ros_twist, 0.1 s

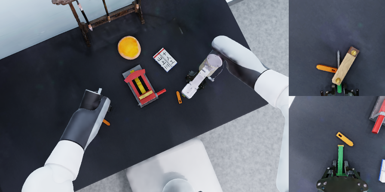R 446 -193 15, -20 34 -92, 86 51 0, 23. L 491 195 13, 3 -3 -100, 62 78 0, 23. Camera 332 64 1274, 11 -4 -99, -34 -94 0

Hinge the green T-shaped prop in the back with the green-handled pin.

right_twist: {linear: {x: 0.000, y: 0.000, z: 0.000}, angular: {x: 0.00, y: 0.00, z: 0.00}}
right_gripper: {position: 0.024}
left_twist: {linear: {x: 0.000, y: 0.000, z: 0.000}, angular: {x: 0.00, y: 0.00, z: 0.00}}
left_gripper: {position: 0.000}
